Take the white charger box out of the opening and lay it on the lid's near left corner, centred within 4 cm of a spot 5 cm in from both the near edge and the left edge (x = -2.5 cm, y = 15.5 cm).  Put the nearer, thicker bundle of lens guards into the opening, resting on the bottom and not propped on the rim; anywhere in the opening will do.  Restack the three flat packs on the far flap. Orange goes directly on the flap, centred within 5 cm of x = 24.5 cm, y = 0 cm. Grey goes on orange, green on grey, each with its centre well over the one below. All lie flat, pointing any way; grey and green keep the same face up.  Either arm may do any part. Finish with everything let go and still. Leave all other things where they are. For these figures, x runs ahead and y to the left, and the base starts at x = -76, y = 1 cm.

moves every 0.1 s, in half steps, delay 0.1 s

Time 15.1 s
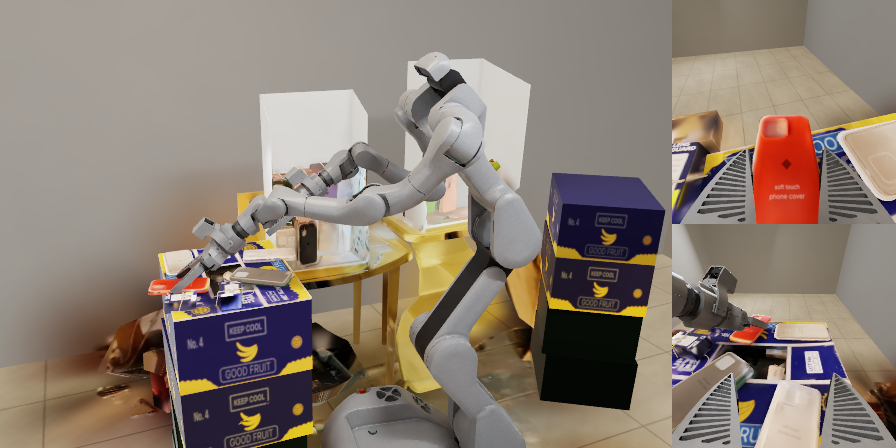C519 R440670725422552466460501592119e583649757 L382695669424564492490500599105e523626640 E500539

hold
L501500506
L501498506
L501500506
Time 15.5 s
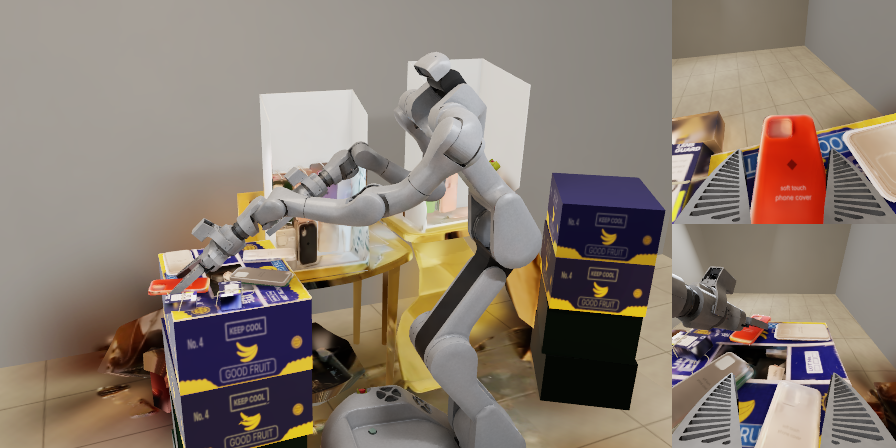C519 R440670725422552466460501592119e583649757 L382696668424565492490501599108e523625640 E500539

L501500504
hold
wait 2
L514486503
L526472504
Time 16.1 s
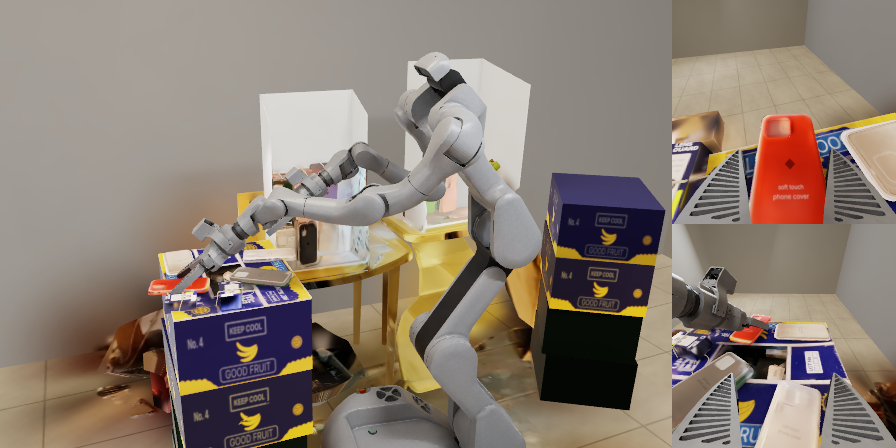C519 R440670725422552466460501592119e583649757 L382694669424564492490500599108e525628640 E500539

L562468507500504498500
L590466510500508498500e570566479
L615482515500512498500e585570466
L625496507497516497500
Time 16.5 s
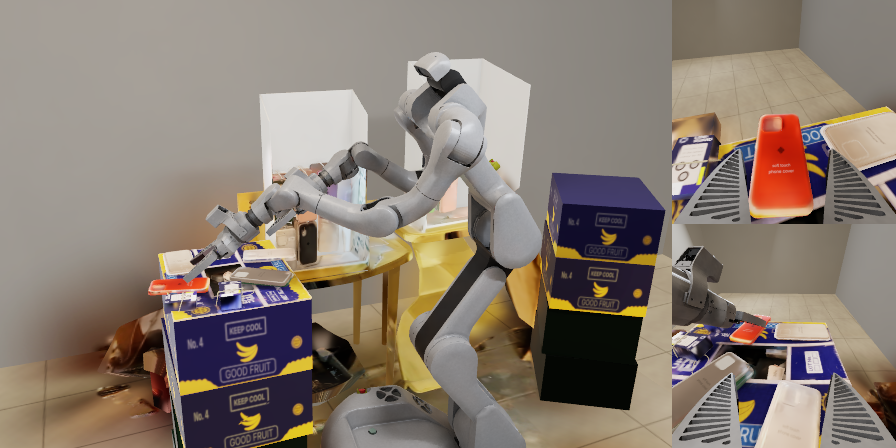C519 R440670725422552466460501592119e583649757 L397684673423564497496499600108e536637638 E500539

L635506511497518495500
L633506517499520496500
L633508521499520496500
L633506519498520498500
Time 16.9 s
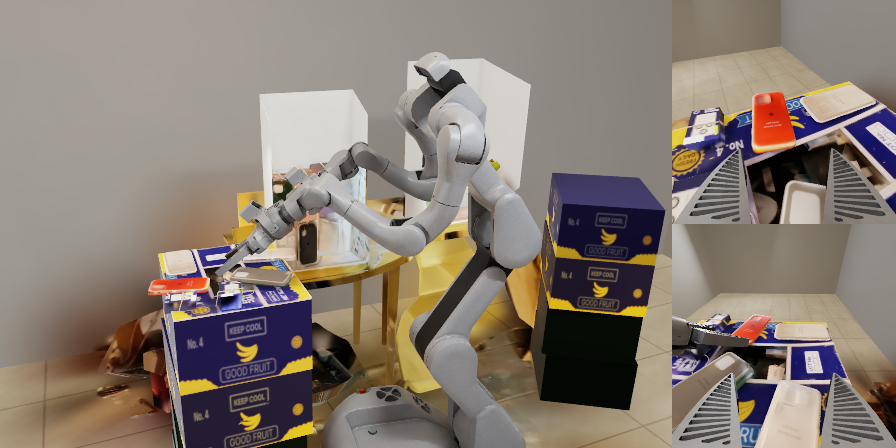C519 R440670725422552466460501592119e583649757 L422683678424564507509500600108e553647631 E500539

L623506519498518498500e583524457
L615508517498518498500
L581508505498512498500
L558508505498508498500
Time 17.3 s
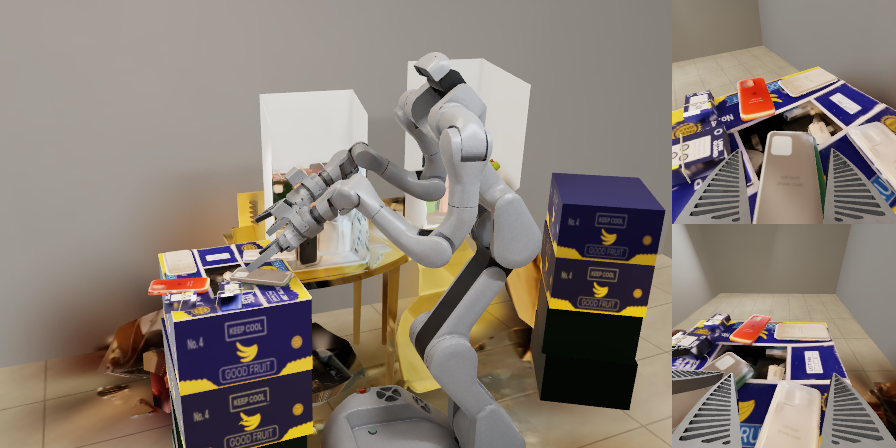C519 R440670725422552466460501592119e583649757 L443682682425565516520500598108e567651625 E500539

L530506503
L514508501
L506506499
L506504499
